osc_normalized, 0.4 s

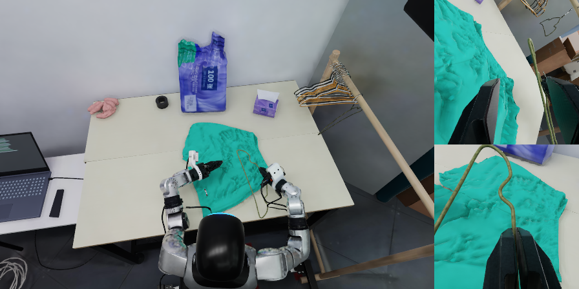R 381 -151 125, 72 59 -36, 65 -76 4, 3. L 390 32 151, 59 -80 -14, -38 -43 82, 41. Camera -93 5 1058, 53 3 -85, 6 -100 0

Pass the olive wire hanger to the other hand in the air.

[0.046, 0.058, 0.036, 0.004, -0.042, 0.133, 1.00, 0.019, -0.083, 0.047, -0.113, 0.064, -0.064, 0.02]
